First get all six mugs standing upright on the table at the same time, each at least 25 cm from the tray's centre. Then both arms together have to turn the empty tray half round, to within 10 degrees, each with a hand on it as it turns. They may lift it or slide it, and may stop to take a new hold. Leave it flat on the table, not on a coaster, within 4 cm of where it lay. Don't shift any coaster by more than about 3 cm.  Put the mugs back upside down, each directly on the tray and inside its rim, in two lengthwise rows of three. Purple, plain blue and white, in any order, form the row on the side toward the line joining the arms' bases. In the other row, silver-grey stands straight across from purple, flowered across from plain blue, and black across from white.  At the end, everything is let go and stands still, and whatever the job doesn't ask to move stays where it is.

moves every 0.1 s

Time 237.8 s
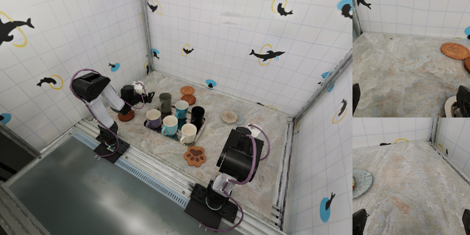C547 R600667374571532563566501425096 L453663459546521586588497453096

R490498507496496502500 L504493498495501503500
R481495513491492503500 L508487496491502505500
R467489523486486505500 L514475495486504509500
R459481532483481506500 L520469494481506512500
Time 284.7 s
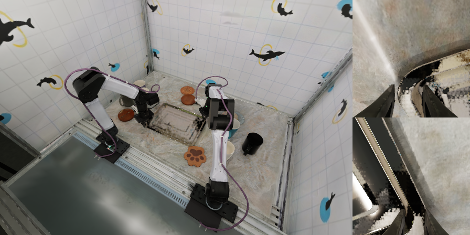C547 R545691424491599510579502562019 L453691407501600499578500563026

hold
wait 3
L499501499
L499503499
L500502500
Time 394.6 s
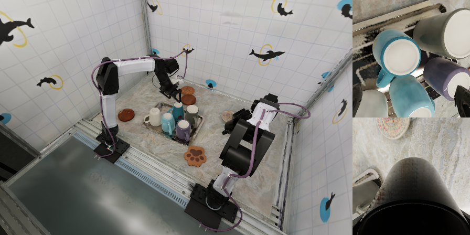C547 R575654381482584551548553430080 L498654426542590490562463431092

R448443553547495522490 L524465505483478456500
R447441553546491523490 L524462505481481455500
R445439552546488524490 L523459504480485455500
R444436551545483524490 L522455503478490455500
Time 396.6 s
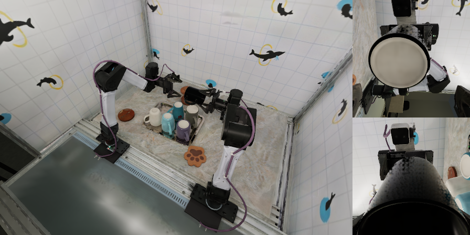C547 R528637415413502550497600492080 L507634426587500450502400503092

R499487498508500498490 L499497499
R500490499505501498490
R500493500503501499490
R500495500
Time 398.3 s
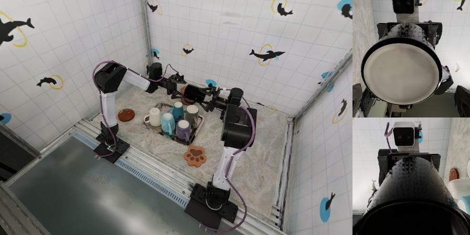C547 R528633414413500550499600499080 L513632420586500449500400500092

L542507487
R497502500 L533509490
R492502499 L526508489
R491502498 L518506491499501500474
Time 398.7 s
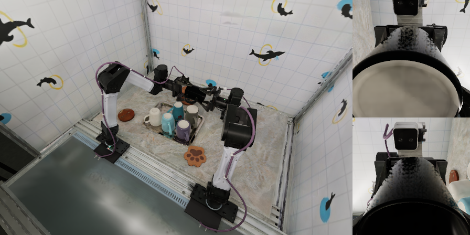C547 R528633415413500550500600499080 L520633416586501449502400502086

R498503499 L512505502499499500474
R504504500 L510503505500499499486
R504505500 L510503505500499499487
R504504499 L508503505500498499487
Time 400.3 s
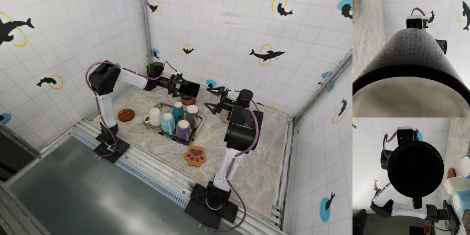C547 R538632410414500550500600499096 L514632425595510469507401487080

R512504486 L463504510529485521490
R505504490 L463514512529489528490
R500504494 L463517512528495532490
R499504496 L461514509528500534490
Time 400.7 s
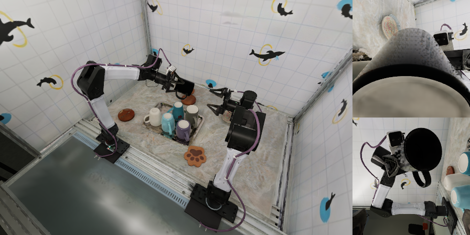C547 R540632408413500549500600500096 L506634431591540490534414462080

R500504496 L458512504527506535490
R500505497498501502500 L458512501525509535490
R500504498 L459516500522513535490
R501502499 L460525499519515537490
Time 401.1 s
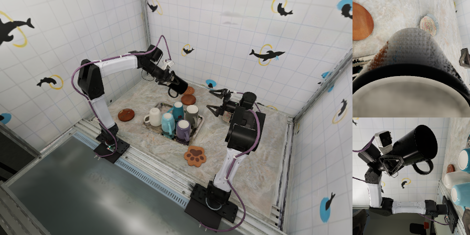C547 R540633407413500549500600499096 L497634436573568503555444439080

R502502501 L462530499515518539490
R502503502 L462529497514520539490
R502504502 L464523495511524537490
R502505502 L464520493509526536490
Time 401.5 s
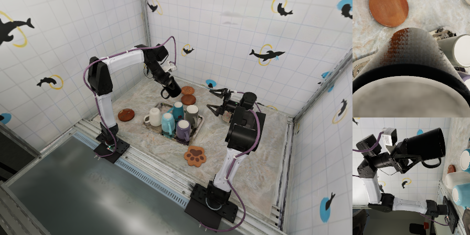C547 R540632407413500549500600500096 L489642441545589507558477422080

R501505502 L464518494505528536490
R501505501 L464519493503529537490
R501505501 L465531490500526533490
R501505501 L466542487498523529490
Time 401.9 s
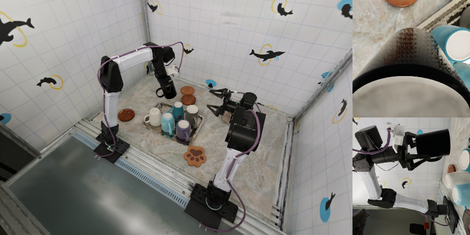C547 R540632406413500549499600500096 L484647444519598509540501408080

R501504501 L471552485495515521490
R500503501 L476560484494509516490
R500502501 L484558486494505510490
L492551490496503505490
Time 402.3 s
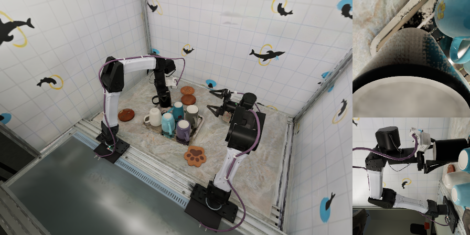C547 R540633407413500549499600499096 L478662442506600505531503405080

L496531492497502502490
L496518492497501502490
L495509490496501503490
L492508487495501504490
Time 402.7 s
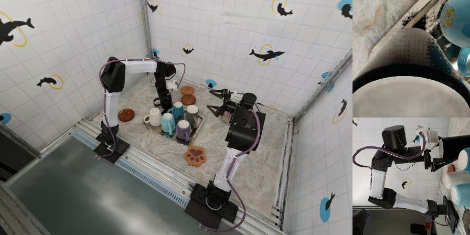C547 R540633407413500549499600499096 L480668444508599508530505405080

L490508485494501505490
L489509484493501505490
L489508485494500505490
L491506488495500504490
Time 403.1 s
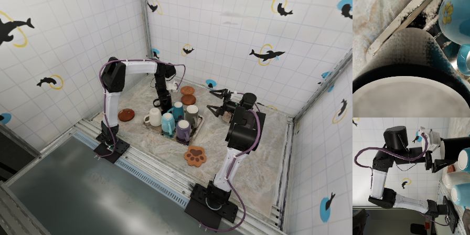C547 R540633407413500549499600499096 L479669442506600506529504404080

L493503490496500503490
L495501493497500502490
L496501496
L498500498
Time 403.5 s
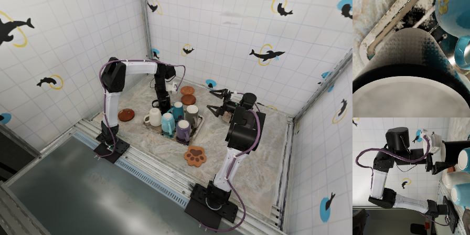C547 R540633407413500549499600499096 L478670440504600504529503404080

hold
hold
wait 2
L501506501498499501490
L502513502497499502490
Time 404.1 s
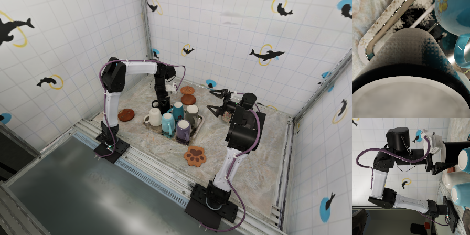C547 R540633407413500549499600499096 L477671440503600503529502404080

L502516502497499503490
L503513503498499502490
L504506504
L505502504500499499490
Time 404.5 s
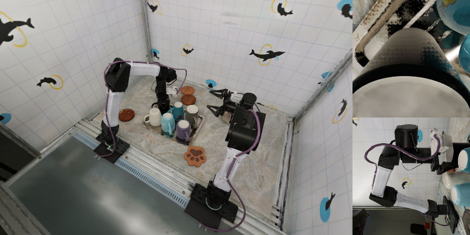C547 R540633407413500549499600499096 L477676440499600499529500404080

L505501504
L505500504
L505498505
L505497505
L505497505
L505497505
L505497505
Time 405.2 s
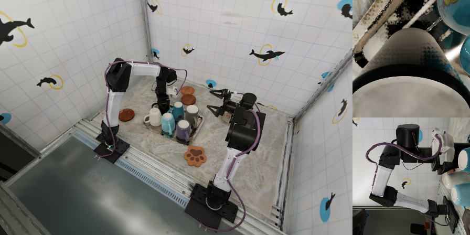C547 R540633407413500549499600499096 L477676440498600498529499404080

L505497504
L504497503
L503498502
L502499501
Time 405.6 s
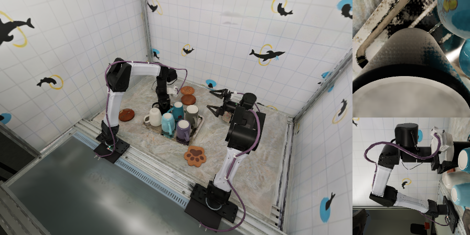C547 R540633407413500549499600499096 L478676440499600499529499404080

L502500501
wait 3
L501500501500500500516
L501500501500500500516
L500500500500500500513
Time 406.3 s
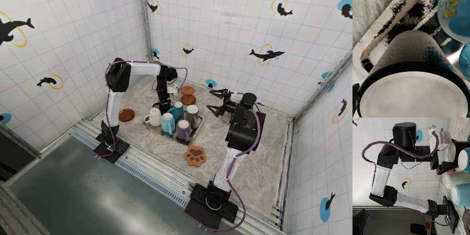C547 R540633407413500549499600499096 L479675441501600500529500404095

L497504497
L496505497
L496504497
L496504497
L497504497
L497490497
L497476497
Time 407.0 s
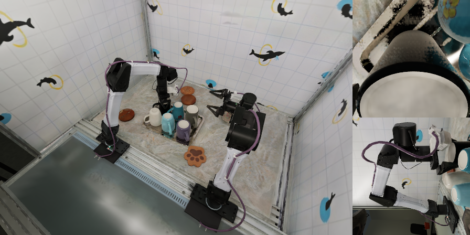C547 R540633407413500549499600499096 L479674441500600500529500404095

L497458498
L498444499
L487442504
L473448507498500503500
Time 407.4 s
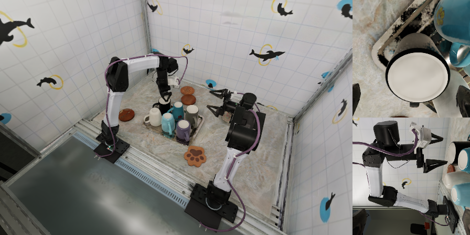C547 R540633407413500549499600499096 L480660444503600503529502404095

L454464516496500504500
L442476526496501504500
L445485524497503504500
L456486519498505502500
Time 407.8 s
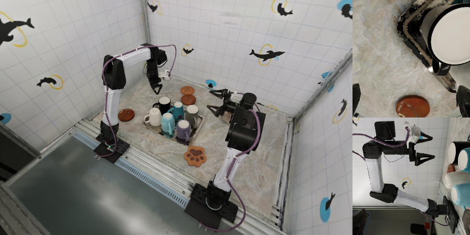C547 R540633407413500549499600499096 L464655453500600499535499406095

L477487509500506501500
L489487502501506501500
L496489498501506501500
L496489498501504501500
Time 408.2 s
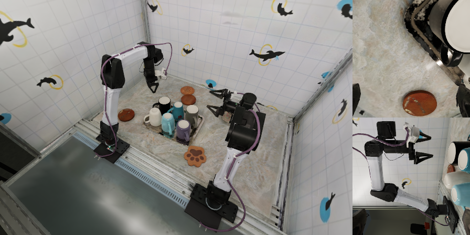C547 R540633407413500549499600499096 L461654455500600499532499405095

L496489498501504500500
L496489498501503500500
L497490498
L498492498
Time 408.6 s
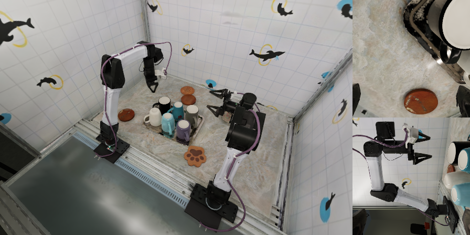C547 R540633407413500549499600499096 L460653454500600498529498404095

L498493499
L498495500
L499495500
L499496501
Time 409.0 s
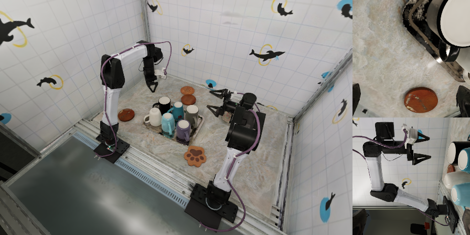C547 R540633407413500549499600499096 L460652454500600498529498404095

L500497501
L499499501
hold
hold
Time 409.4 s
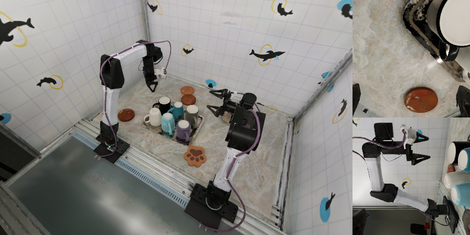C547 R540633407413500549499600499096 L460652454500600499529499404095

hold
hold
hold
hold
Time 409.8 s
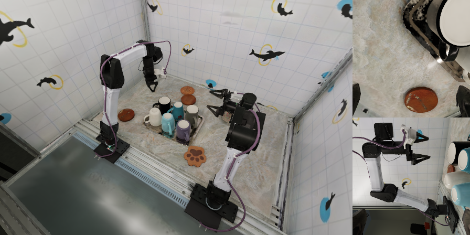C547 R540633407413500549499600499096 L460652454500600499529499404095

hold
hold
hold
hold
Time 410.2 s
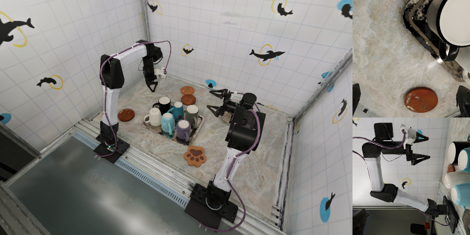C547 R540633407413500549499600499096 L460652454500600499529499404095

hold
hold
hold
hold
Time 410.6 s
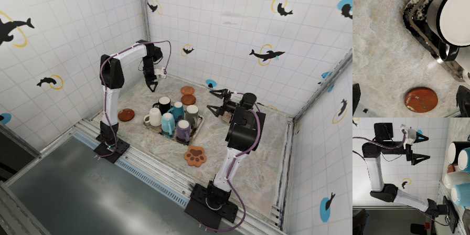C547 R540633407413500549499600499096 L460652454500600499529499404095

done
